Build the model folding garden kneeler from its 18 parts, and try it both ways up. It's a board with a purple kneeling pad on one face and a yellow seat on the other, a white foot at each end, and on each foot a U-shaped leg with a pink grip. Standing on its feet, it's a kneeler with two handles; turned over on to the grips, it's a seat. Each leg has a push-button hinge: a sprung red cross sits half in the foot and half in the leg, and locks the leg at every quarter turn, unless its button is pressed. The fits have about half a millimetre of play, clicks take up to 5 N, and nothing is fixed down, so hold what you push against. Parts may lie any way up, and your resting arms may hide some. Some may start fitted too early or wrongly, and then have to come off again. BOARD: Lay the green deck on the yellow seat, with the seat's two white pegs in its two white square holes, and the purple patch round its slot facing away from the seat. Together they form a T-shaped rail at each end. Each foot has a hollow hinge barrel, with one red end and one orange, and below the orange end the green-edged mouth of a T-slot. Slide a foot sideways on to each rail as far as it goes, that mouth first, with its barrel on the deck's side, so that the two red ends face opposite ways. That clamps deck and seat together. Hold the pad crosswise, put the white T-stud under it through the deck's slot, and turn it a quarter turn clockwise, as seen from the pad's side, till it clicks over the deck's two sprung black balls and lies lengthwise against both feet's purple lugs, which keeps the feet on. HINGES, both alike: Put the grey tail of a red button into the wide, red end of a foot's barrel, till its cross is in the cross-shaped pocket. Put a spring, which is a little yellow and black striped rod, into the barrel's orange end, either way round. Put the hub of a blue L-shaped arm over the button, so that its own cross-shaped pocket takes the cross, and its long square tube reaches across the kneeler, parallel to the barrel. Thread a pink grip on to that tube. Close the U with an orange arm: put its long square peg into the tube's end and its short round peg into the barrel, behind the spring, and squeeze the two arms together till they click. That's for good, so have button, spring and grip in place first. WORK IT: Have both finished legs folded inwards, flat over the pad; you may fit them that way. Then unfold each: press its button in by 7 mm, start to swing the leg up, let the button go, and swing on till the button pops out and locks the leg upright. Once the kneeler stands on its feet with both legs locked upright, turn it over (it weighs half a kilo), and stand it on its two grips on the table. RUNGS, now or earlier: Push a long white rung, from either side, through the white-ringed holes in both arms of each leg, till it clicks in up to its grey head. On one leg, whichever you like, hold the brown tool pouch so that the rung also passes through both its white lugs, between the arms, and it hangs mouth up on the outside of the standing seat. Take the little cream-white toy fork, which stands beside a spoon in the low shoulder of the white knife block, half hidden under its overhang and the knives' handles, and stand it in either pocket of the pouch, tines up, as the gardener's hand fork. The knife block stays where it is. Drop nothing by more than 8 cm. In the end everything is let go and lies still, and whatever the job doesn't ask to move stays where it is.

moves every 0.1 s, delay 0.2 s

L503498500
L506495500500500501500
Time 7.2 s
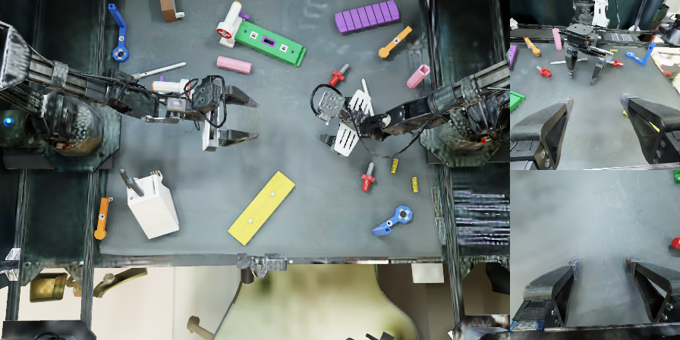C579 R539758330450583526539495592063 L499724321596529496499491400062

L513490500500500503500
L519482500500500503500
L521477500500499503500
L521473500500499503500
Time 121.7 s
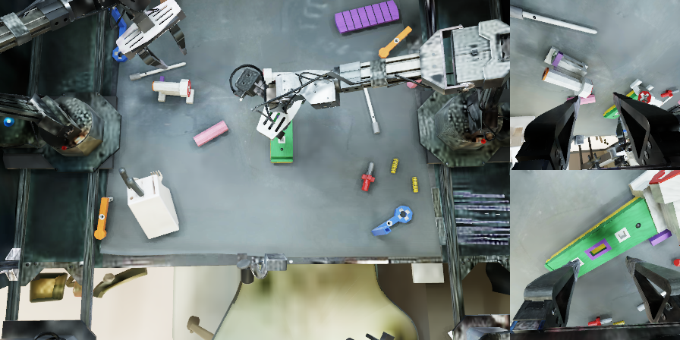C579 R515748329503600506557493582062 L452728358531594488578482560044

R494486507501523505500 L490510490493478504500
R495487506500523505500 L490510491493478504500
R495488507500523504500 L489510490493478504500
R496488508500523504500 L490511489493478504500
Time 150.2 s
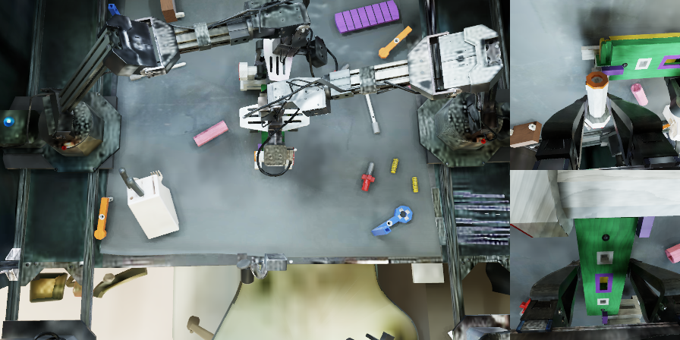C579 R509751325499600500400499498054 L498740356469594490501490401021

L507500500
L507500499
L508499500
L507501500
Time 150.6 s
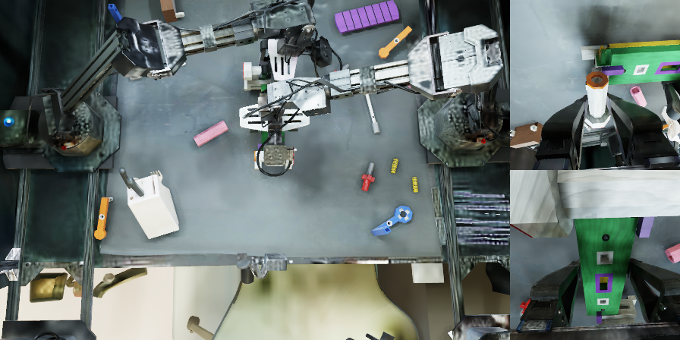C579 R509751325499600500400499498054 L501740356468594490501490401021

L507500499
L508499500
L507500500
L507500499
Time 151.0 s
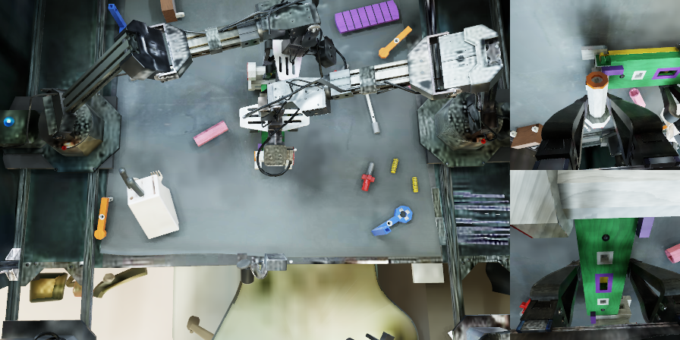C579 R509751325499600500400499498054 L503740356468594490501490401021

L508500500
L507499499
L505500500
L505500500
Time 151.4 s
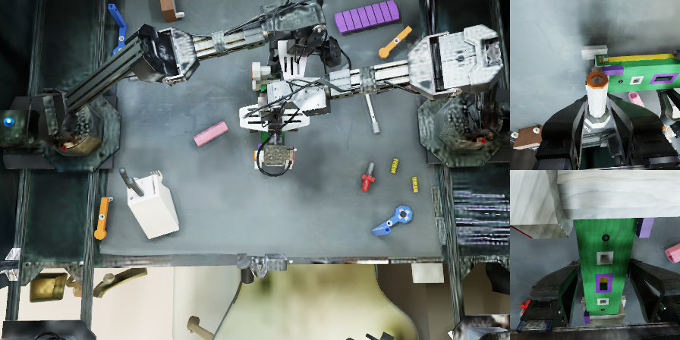C579 R509751325499600500400499498054 L506740356468594490502490401021

L503500500
hold
hold
hold
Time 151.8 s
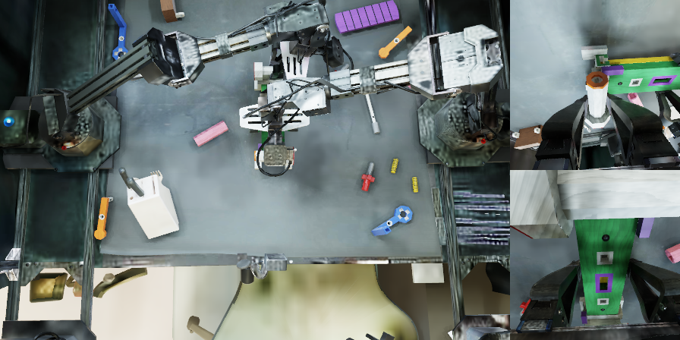C579 R509751325499600500400499498054 L507740356468594490502490401021

hold
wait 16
L501499500500500500514
L501499500500500500512
L500500500500500500509
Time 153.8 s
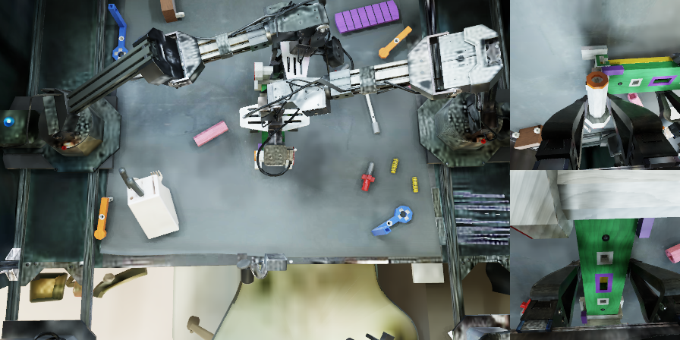C579 R509751325499600500400499498054 L507740356468594490502490401022

L498500499
L497500499
L497499499
L498499499
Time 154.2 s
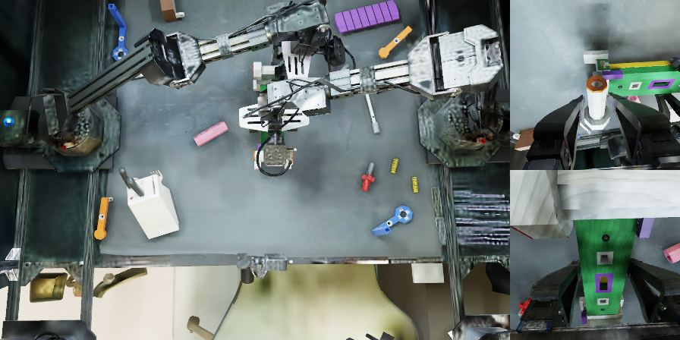C579 R509751325499600500400499497054 L508740357469595490502491400032

L498498500
L499499500
hold
L502494500500500496500
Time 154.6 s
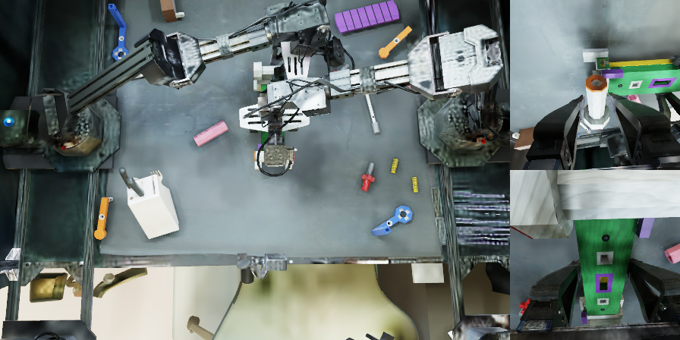C579 R509751325499600500400499497054 L508740356468594490502490400032

L504490501500500493500
L507481502500499488500
L510473503500499483500
L509476503500499485500
